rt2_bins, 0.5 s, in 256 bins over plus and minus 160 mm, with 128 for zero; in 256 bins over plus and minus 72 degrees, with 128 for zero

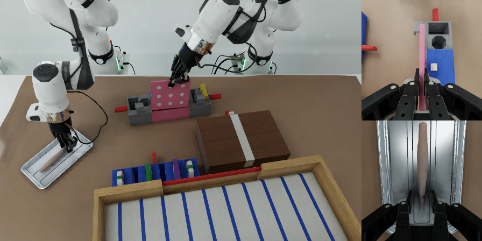R 550 -449 21, 17 -13 -98, -61 -79 1, 35. L 403 -40 217, 9 -49 -87, -98 -17 -1, 8. Camera 1060 -13 860, -60 1 -80, 1 100 0

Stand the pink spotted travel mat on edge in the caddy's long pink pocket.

0 122 132 157 128 128 128 154 128 130 118 128 128 128 255
